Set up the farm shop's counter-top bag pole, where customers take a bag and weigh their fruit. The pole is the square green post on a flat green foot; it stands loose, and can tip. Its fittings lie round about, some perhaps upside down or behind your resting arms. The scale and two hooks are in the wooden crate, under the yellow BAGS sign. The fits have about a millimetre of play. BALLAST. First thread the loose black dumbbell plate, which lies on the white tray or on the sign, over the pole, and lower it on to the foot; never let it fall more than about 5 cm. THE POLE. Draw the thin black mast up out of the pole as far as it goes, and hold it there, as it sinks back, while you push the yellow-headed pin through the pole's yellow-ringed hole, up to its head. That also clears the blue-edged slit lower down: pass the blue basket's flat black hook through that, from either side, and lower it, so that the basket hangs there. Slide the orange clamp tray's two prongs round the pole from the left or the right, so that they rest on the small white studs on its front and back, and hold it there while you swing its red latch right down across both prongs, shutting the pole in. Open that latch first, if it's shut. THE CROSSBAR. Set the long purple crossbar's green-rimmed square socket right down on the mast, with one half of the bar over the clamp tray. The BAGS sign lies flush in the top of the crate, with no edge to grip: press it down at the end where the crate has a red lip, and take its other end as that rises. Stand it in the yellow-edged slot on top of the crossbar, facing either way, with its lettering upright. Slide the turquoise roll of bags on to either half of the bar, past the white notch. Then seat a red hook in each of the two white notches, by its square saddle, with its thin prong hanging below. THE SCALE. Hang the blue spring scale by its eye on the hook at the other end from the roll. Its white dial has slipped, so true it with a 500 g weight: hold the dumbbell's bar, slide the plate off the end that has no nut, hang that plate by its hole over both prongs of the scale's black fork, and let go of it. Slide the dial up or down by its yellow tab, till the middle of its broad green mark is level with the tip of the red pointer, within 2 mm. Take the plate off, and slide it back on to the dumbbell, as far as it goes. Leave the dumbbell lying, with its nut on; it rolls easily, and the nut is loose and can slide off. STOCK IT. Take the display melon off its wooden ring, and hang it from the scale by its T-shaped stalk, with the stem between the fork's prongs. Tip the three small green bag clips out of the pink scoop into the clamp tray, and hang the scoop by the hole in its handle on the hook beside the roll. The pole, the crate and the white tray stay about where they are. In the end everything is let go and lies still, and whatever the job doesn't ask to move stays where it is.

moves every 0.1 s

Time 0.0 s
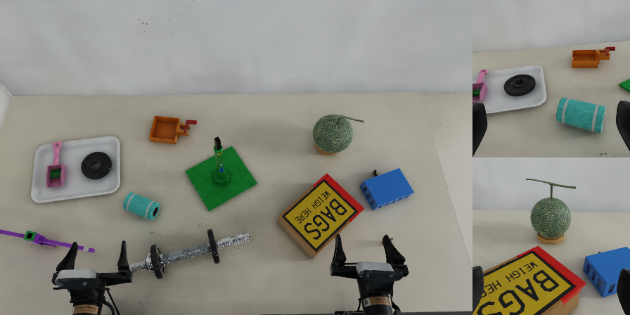C564 R575715304501525597600499499105 L421715298493525596599508505104

L491486509499496503500
L482471518498492506500
L478459529500491509500
L478454537501493509500
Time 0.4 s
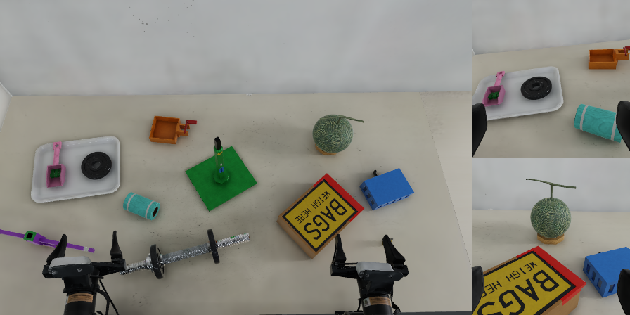C564 R575715304501525597600499499105 L415709303483529594598515513104

L481463541501496508500
L484471542500497507500
L487478536499498506500
L488484537499500505500
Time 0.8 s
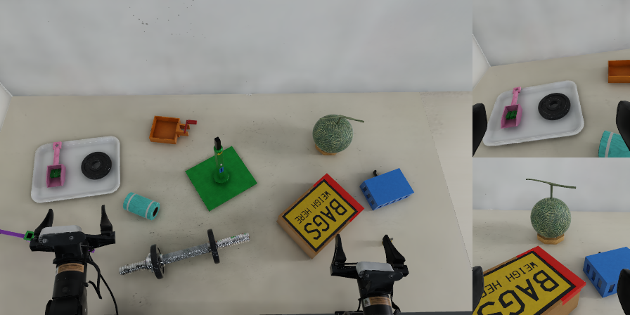C564 R575715304501525597600499499105 L410701315478530593596522516104

L487488540499501504500
L488490540499501503500
L488494541499502502500
L488499542498503501500
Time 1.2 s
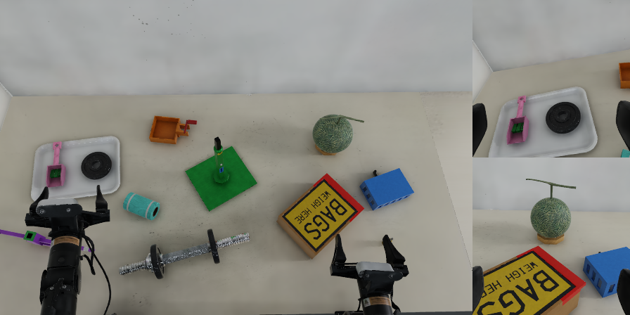C564 R575715304501525597600499499105 L405700327477533591595527514104

L487503543498504500500
L488508542498505499500
L489513541497506498500
L490518540497506497500
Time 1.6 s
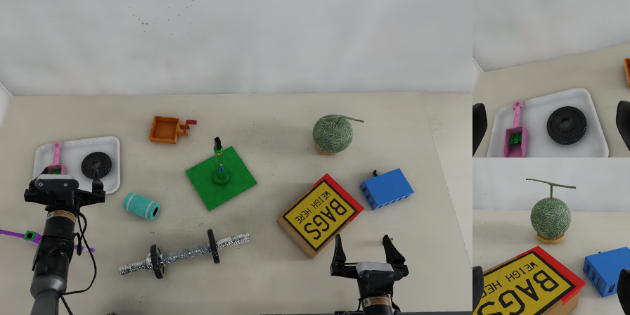C564 R575715304501525597600499499105 L400705340482539590596527508104

L494511529498504497500
L494514526498504496500
L492520527497504495500
L490526531496505495500
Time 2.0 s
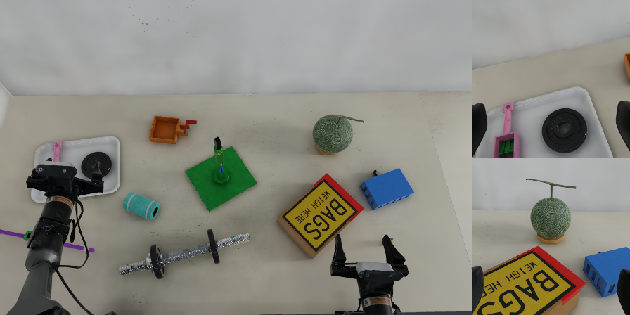C564 R575715304501525597600499499105 L397712349487544589597524502104

L494518523498505496500
L494520520498505495500
L494526521497505494500
L492533523496505493500
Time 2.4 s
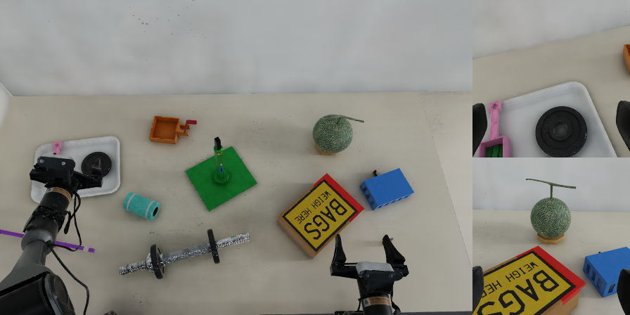C564 R575715304501525597600499499105 L394721355494549587598519496104

L495524517497504494500
L496525514497504494500
L495529515497505493500
L495534515496505492500
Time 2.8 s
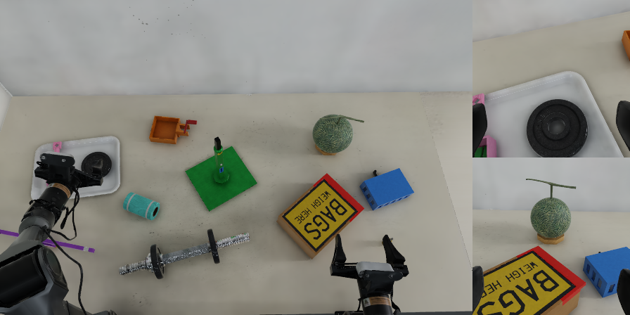C564 R575715304501525597600499499105 L392731359501554584599512491104

L496527512497504493500
L498523509498503494500
L499520508499503495500
L499518508499502495500
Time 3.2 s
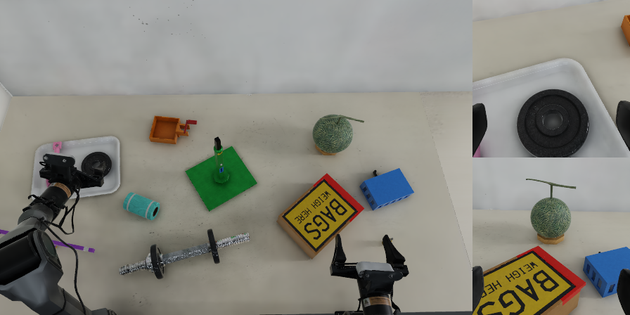C564 R575715304501525597600499499105 L391740361507557582599506487104

L500516507499502496500
L500512506500502496500
L500510505500501497500
L499508505500501497500
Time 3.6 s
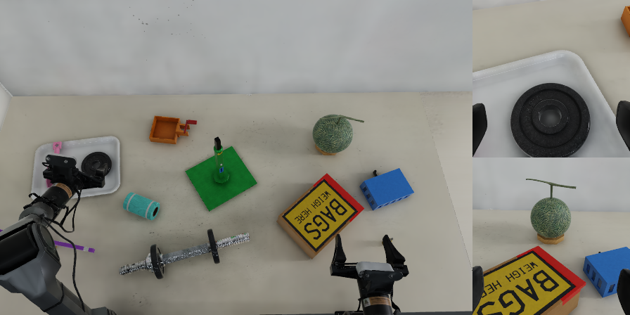C564 R575715304501525597600499499105 L391745362510558581599503485104

L499508505500501497500
L499508505500501497500
L500508504500501497500
L500505504
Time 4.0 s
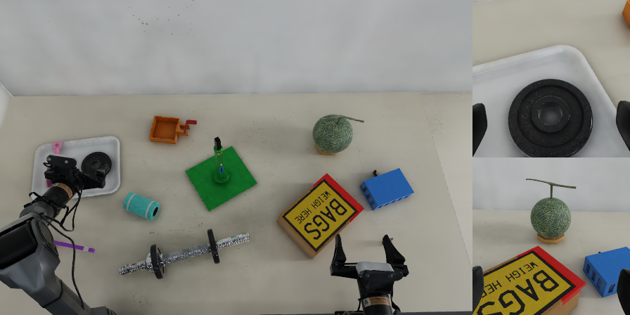C564 R575715304501525597600499499105 L391748363512558580599501484104

L500502503
L500500503
L500499503
L500499503
L500499503
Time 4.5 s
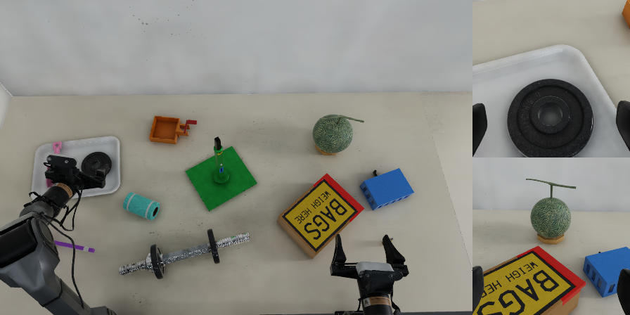C564 R575715304501525597600499499105 L390748364513558580599500484104

hold
hold
hold
hold
L501509505
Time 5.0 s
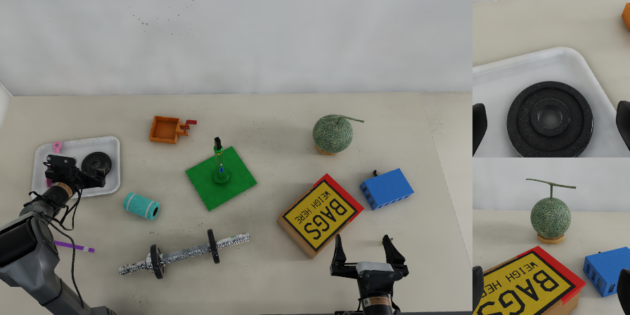C564 R575715304501525597600499499105 L390748364513558581599499484104

L503518509
L504524512
L504525514
L503517512
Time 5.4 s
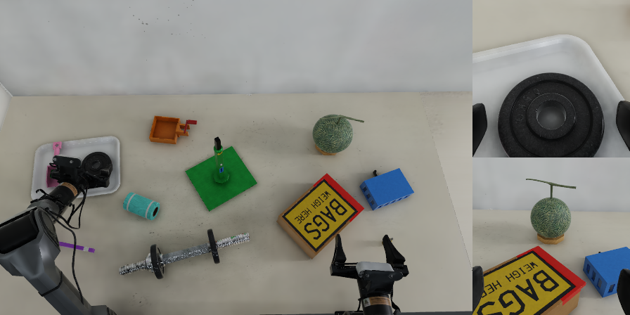C564 R575715304501525597600499499105 L391756367513558580599499484104

L502510508
L502505506
L502504506
L502502504
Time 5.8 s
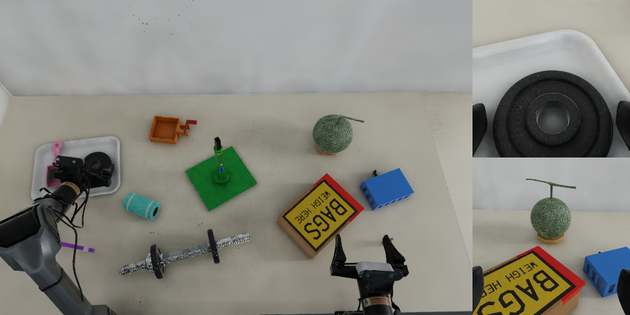C564 R575715304501525597600499499105 L391759368513558580599499485104

L502500503
L502499502
L502499502
L502499502501501501460
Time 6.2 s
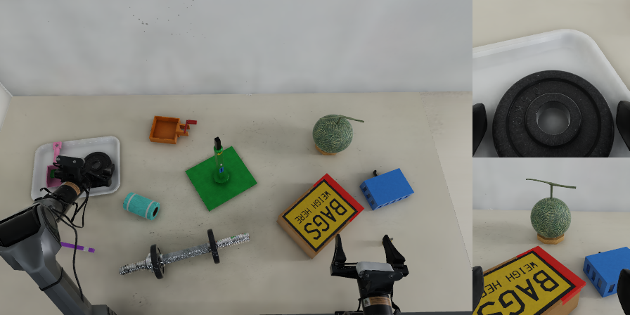C564 R575715304501525597600499499105 L391759369513558580599499484098

L502499502501501501460
L502499502501500500460
L501499502501500500460
L502499501501500500460
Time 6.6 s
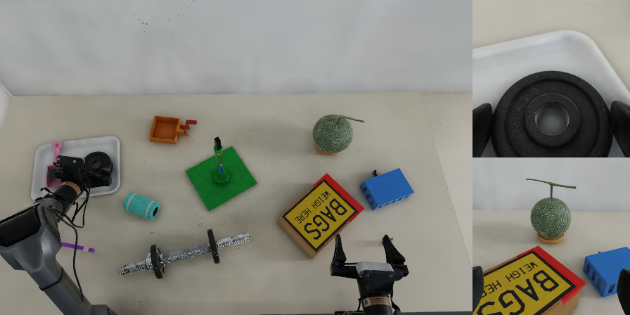C564 R575715304501525597600499499105 L391759369513558581599499485093

L501489500
L500480500
L500471499
L499462500
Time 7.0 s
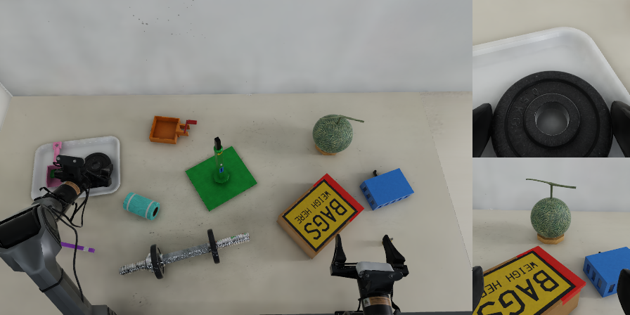C564 R575715304501525597600499499105 L391758368513561578599499484093

L499464502
L499469505504500500490
L499475506505500500490
L498478506505500500490
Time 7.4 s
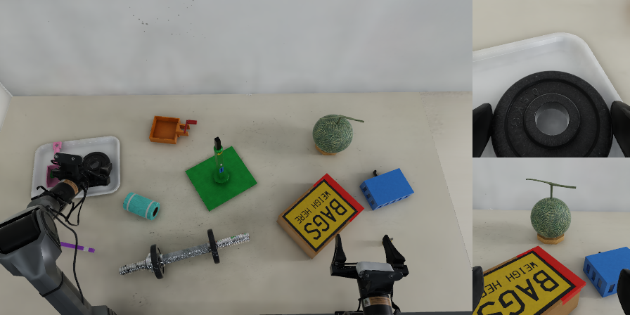C564 R575715304501525597600499499105 L391755367514562578599498484093

L497477506505500501490
L498477506505500501490
L498480506505500500490
L499486505503500500490
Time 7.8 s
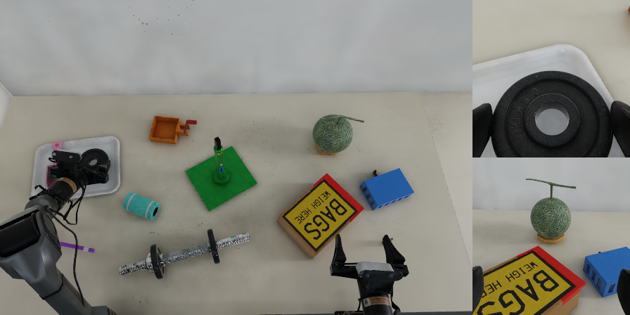C564 R575715304501525597600499499105 L391751368513560579599499484093

L500492503
L500496502
L500498501
hold
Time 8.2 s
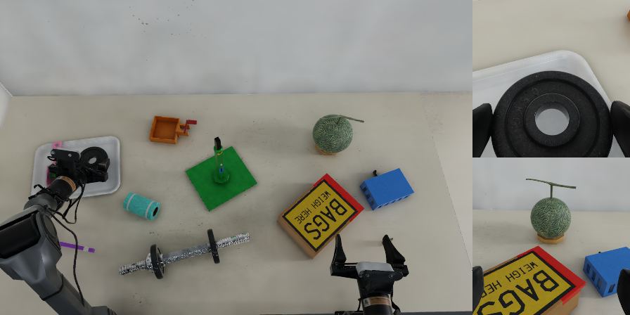C564 R575715304501525597600499499105 L391750369513559580599499484093

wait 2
R504502501495502500500 L506490509502499503490
R507504502491504501500 L513480519504499506490
R510504503487506501500 L517473526505499509490
R509500503491505500500 L513478521504499508490
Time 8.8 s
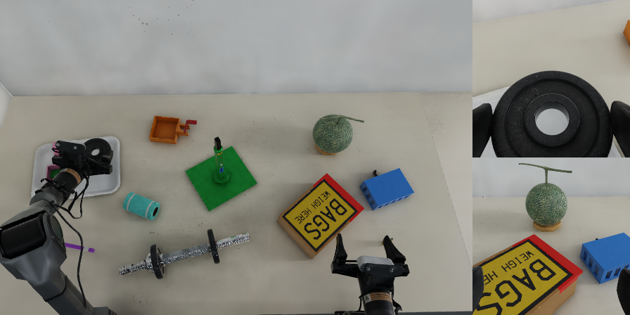C564 R576717304504534594600500496105 L395744374510556582599506484093

R510500503491506500500 L514479518503498507490
R512501503489507500500 L517478516502498506490
R514502504487508500500 L519475518502497507490
R510500503491505500500 L516480514502498505490
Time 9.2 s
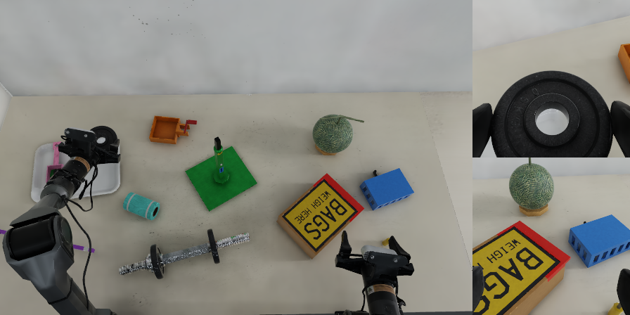C564 R580718305511546588599499489105 L401737380506554584598513485093

R509501503491505501460 L519478512503498504490
R510502504489505501460 L522476511502499504490
R513503505487506501460 L524473512502498505490
R510501504491504501466 L519478510502499504490
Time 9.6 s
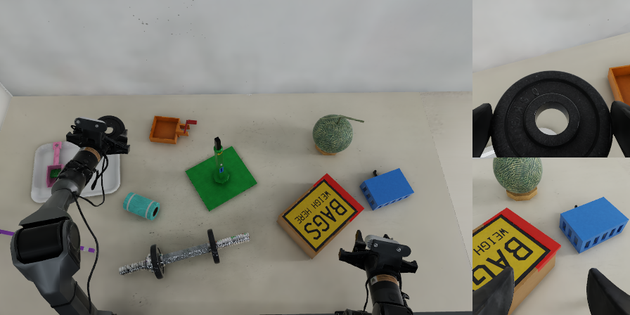C564 R583720306515557581599498483050 L408729385503552585597517486093

R510502503491505501479 L522478508502500503490
R511504503489505502493 L526477506
R514505504487506503500 L529474506501499502490
R511502503491504502500 L523479505
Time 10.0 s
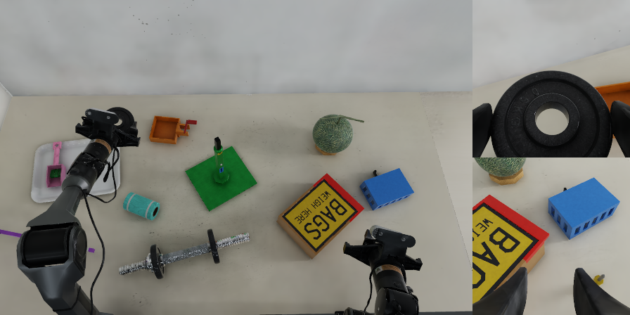C564 R586722306518567572597498477036 L416723387502551586597520486093

R510503503491504502500 L525478503
R512505503489505503500 L529477501500501501490
R515506503487507503500 L532475499500501500490
R513503502491505502500 L526480500
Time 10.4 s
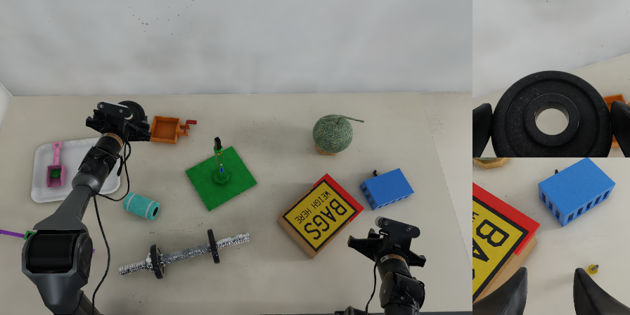C564 R589724307519576562596499472036 L425716388503550586597521484093

R513504502491505503500 L527479498501502499490
R514506502489506503500 L530478496500502499490
R515508502487506505500 L534476494499503499490
R511505502491505503500 L527481496
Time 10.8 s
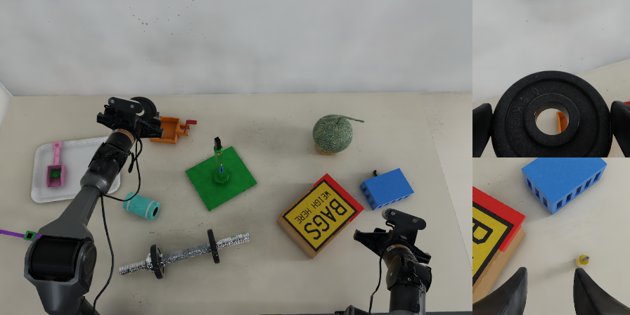C564 R593726308520584551594498467036 L435710387506550586597518483093

R512506501491505503500 L529480494500503499490
R514508501490506504500 L531480492499504499490
R517510500488507505500 L535478489498504499490
R513506500491505504500 L527482492499504499490
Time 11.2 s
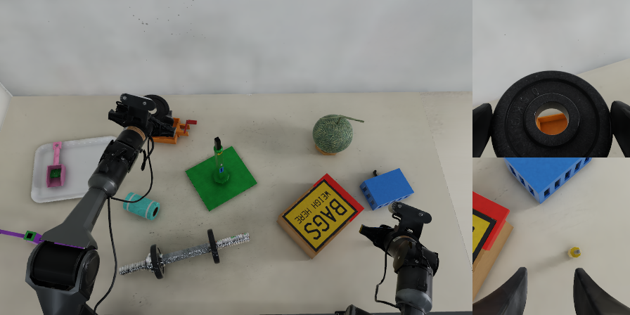C564 R597729308518590540592499461036 L445705385510551585596516479093

R513507499491505504500 L529482490499505499490
R514510499490505505500 L532481487499505498490
R516513500488506507500 L535480485498506498490
R512509500491504505500 L528483489500505499490
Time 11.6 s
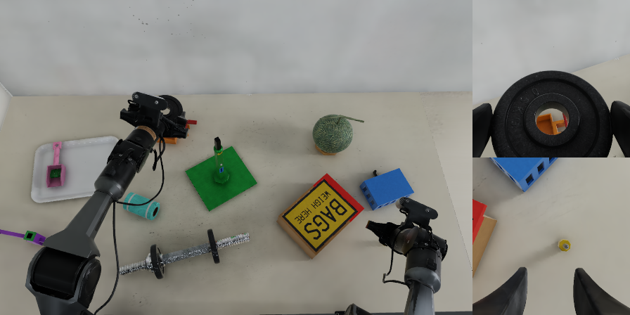C564 R601733308515595528590499455036 L455700382516553583596513474093

R512513500492504505500 L528482487500505499490
R513518500491505506500 L530482484499506498490
R516524500489506507500 L534481481498507498490
R511516501493504505500 L527484486499506498490
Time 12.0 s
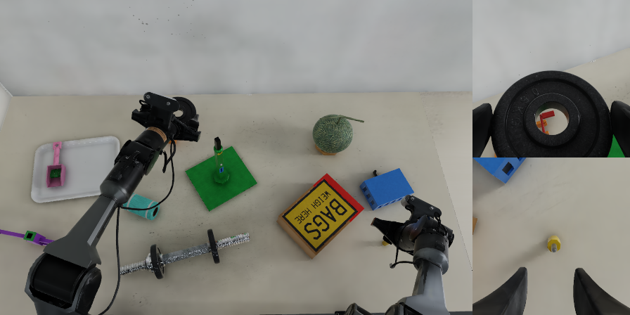C564 R605740308510598516587499451036 L464696377522554581594509469093

R506507500496502503500 L528484484499507498490
R503501501 L530484480498507498490
R502499501 L533482477498508498490
L526485482499507499490
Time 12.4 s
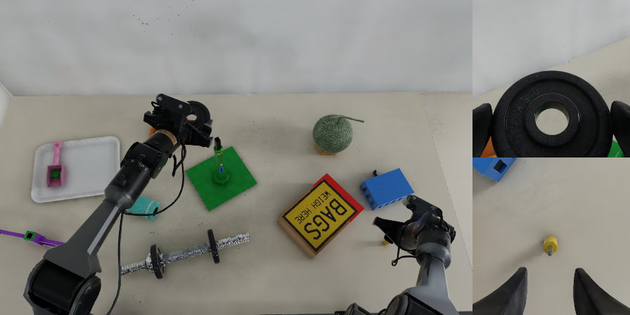C564 R606741308509599514586499450036 L473692372529555578592506462093

L526485481499507498490
L527486479499508498490
L527487477498508498490
L526487479499508498490
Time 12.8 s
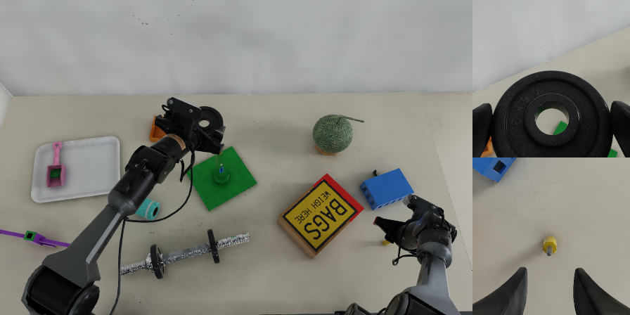C564 R606741308509599514586500450036 L481689366536556574589502455093

L522494483499507499490
L517500487500505499490
L514504489500504499490
L511505491500504500490
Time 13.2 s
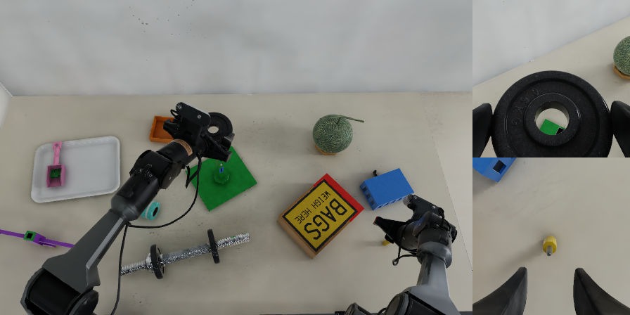C564 R606741308509599514586500450036 L486689362540557572587500451093

L508506494
L505505497
L504506499
L503506500
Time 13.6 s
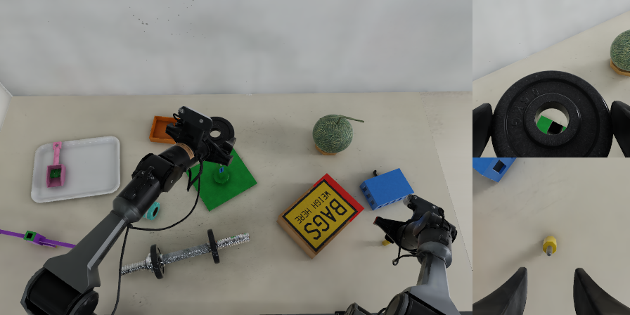C564 R606741308509599514586500450036 L487692361541557571587500450093

L503506500
L503505500
L503503500
L503501500
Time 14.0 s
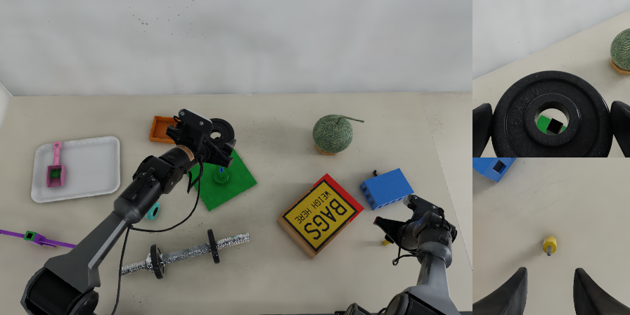C564 R606741308509599514586500450036 L487694361541557571586500450093

L503500500
L503500500
L503500500
L503500500
L502500500
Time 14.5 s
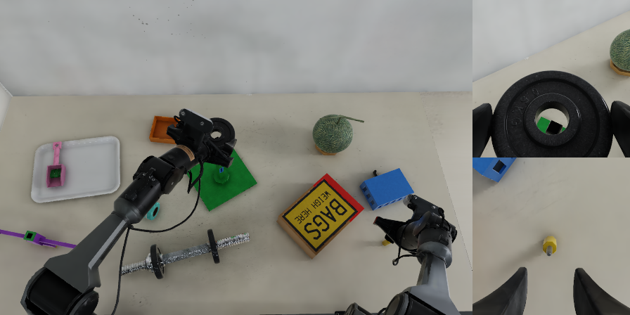C564 R606741308509599514586500450036 L488693361542556571586500449093

hold
hold
hold
L501503500
L501506501
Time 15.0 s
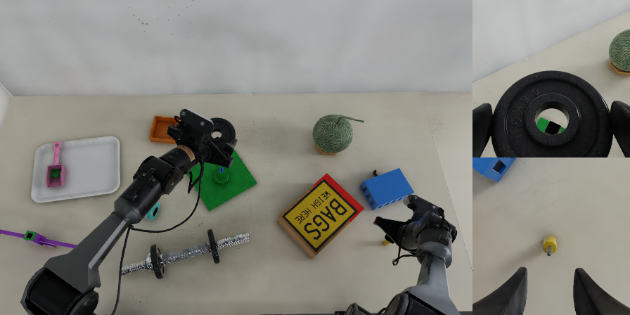C564 R606741308509599514586500450036 L488693361542556571586500449093

L501508501
L500510501
L500519501
L500527501
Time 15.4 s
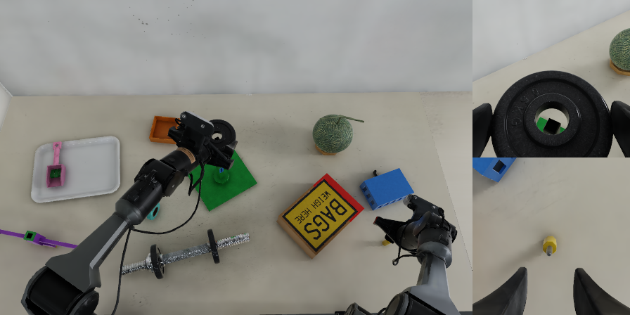C564 R606741308509599514586500450036 L488696361542555572586500449093

L500534501
L500536500
L500530501
L500522501
